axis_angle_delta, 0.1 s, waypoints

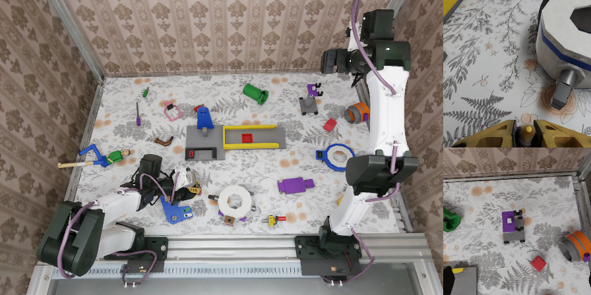R 451 -340 343, 66 -5 -75, -7 -100 1, 93. L 187 112 57, 18 -85 -50, -98 -20 0, 13. Camera -158 1 948, 49 3 -87, 0 -100 -3

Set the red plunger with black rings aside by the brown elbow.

right position: 0.1 0.0 0.0; rotation: 0.72 -0.34 0.60 0.6
left position: 1.1 0.4 3.9; rotation: 0.11 -0.99 0.00 0.3; gripper: 0.0
